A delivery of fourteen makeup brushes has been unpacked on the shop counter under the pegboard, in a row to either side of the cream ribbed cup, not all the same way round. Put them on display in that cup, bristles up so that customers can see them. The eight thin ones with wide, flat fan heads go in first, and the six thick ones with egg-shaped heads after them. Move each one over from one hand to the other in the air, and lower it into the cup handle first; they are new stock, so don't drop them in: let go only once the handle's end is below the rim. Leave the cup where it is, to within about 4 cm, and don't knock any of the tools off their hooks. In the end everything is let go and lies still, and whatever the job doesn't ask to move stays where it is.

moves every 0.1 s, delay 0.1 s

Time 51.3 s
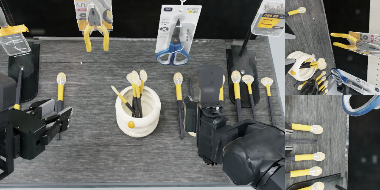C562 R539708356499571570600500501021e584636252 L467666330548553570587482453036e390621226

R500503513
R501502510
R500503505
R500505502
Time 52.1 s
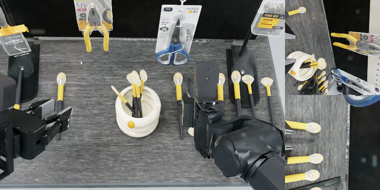C562 R539713361499571570600500501021e578635255 L467666330548553570587482453036e390621226

hold
hold
hold
R500501501
R500504500
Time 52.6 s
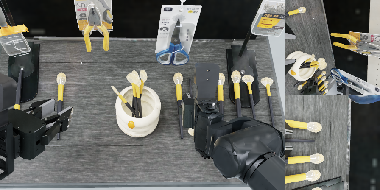C562 R539713361499571571600500501021e578635255 L467666330548553570587482453036e390621226

R500506500
R500507500
R500506500
R500506500
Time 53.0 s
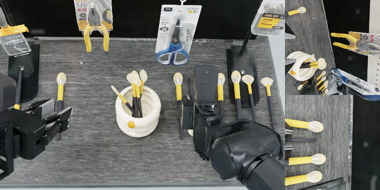C562 R539715361499571571600500501021e576636256 L467666330548553570587482453036e390621226

R501508499
R500500500500500500500
R500500500
hold
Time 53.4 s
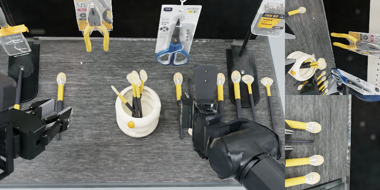C562 R539715362499570572600500501021e575635256 L467666330548553570587482453036e390621226

hold
R500501500500500500479
R500501500500500500479
R500501499500500500489
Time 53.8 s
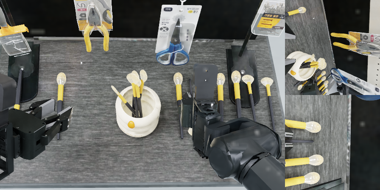C562 R539715363499570572600500501009e575635256 L467666330548553570587482453036e390621226

R500501499500500500494
R500501499500500500494
R500501499500500500494
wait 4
R500496497 L505501498504500502500
R500492496 L511501497507501504500
R501481494500499501494 L527505489514504508500
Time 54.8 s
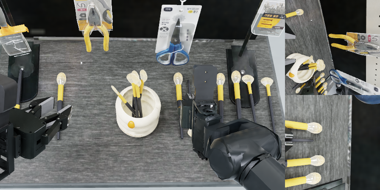C562 R538715362499570571600500501007e575636256 L467666331547552572587486453036e390621226

R500472492 L537505486521505512500
R498466485498495505494 L548510478523506513500
R493465478495491509494 L551509478525506514500
R495461477494490510494 L553510477526506514500
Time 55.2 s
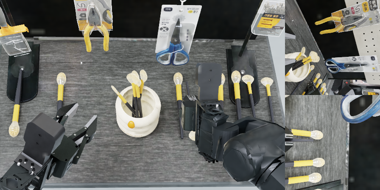C562 R536706355491573568600505507007e587635252 L481667327543534584584520449036e397629223

R492459477494488511494 L552510479526506515500
R491457479494487512494 L551510479526507516500
R492456481493487513494 L551509480527507516500
R491455486493488512494 L551509481527506515500
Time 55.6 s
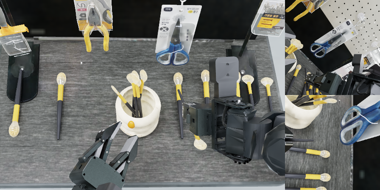C562 R532691343467577555594524523007e600630249 L500669319545508589570558460036e408639224

R493456489494488511494 L551509481526506515500
R493460492495490510494 L547506487526506516500
R496466494496492508494 L544504493527506516500
R495472495497493507494 L533499504524505514500
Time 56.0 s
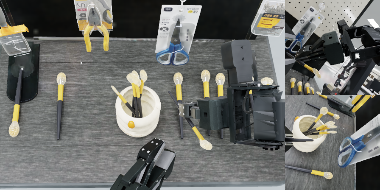C562 R528678336449575541585540533007e606625251 L517671313551486585554582480036e420644228

R497477497498495505494 L524496512519504512500e522503519
R498484500499497503494 L514495513513503508500e514501513
R500489502500498502494 L509496509507502504500
R501493503 L503498505504500502500
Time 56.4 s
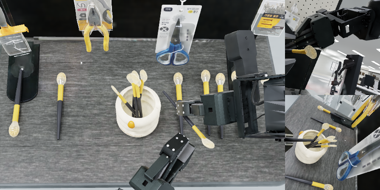C562 R525670333439573532578549539007e607621253 L528670316560472575538592503036e429646236

R502495503 L502498501
R501496503 L501500499
R501496503 L502500498
R501496503 L502500498
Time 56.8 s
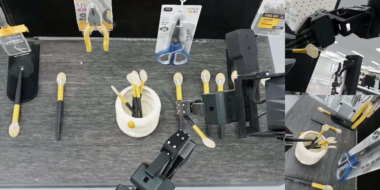C562 R526670333439572532578549539007e607621253 L528670317560471575537593506036e430646237

R501496503 L502500498
R501497502
R501498502
R500499501
hold
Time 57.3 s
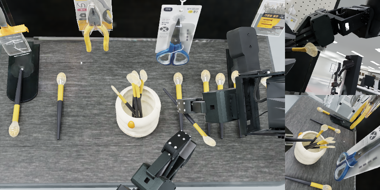C562 R526669334439572532578549539007e608621253 L529670317560471574537593506036e430646237

hold
hold
L504498505500501500487
L508497509500501500487
L512494515500500500490
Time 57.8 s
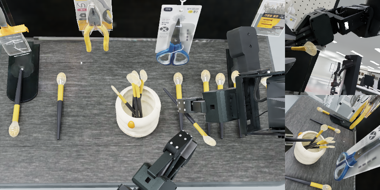C562 R526669334439572532578549539007e608621253 L530670318561471574537593506029e431646237

L515493518
L511493515
L506494511
L502497506500500500477
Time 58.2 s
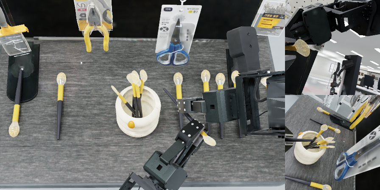C562 R526669334439572532578549539007e608621253 L535668323561471574537593506023e435646241

L500498503500500499477
L499499502500500500487
L499500502500500500492
L499500502500500500492
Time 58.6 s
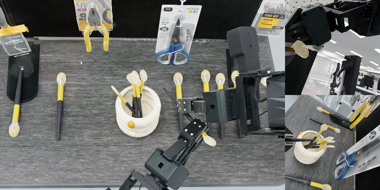C562 R526669334439572532578549539007e608621253 L535667323561471574538593506008e436646241

L499500502500500500492
R500500500500500501514 L499500502
R500500500500500501514 L499500502
R500500499500500500511
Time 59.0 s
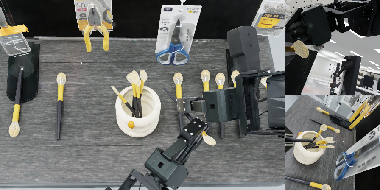C562 R526669334438572532578549539012e608621253 L535667324561471574537593506008e436646241

hold
hold
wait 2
R503494503
R506487507
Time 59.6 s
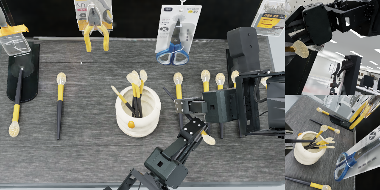C562 R526669334438572532578549539018e608620253 L535667324561471574537593506008e436646241

R512477513 L496497500496499497492
R517472516501501499500 L491495500492498495492
R526485516503505496500 L482491500484495489492
R533502513505508493500 L474488500478493484492
